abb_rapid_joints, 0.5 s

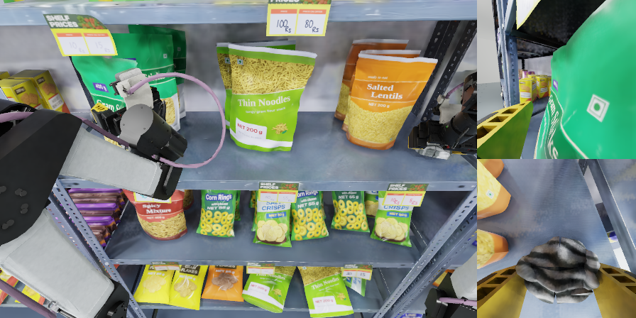R joints -25 103 81 -34 -5 -9, 422 -465 34, 53 -16 -83, -26 -97 2, 76. L joints -20 86 34 88 -65 28, 348 315 205, 63 74 25, 74 -66 9, 75. Camera -137 47 427, 79 3 -62, 2 -100 -1
T_ROB_R: MoveAbsJ [-25.3,103.2,80.5,-33.9,-4.7,-9.4], vmax, fine, tool0;
T_ROB_R: g_MoveTo 75.9;
T_ROB_L: MoveAbsJ [-19.8,86.3,33.8,88.1,-65.1,27.7], vmax, fine, tool0;
T_ROB_L: g_MoveTo 75.2;

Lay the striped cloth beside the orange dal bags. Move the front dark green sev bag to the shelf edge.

T_ROB_R: MoveAbsJ [-26.3,119.7,104.3,-41.7,-11.5,-16.7], vmax, fine, tool0;
T_ROB_R: g_MoveTo 68.6;
T_ROB_L: MoveAbsJ [-19.8,86.7,33.2,86.0,-65.4,27.2], vmax, fine, tool0;
T_ROB_L: g_MoveTo 75.6;
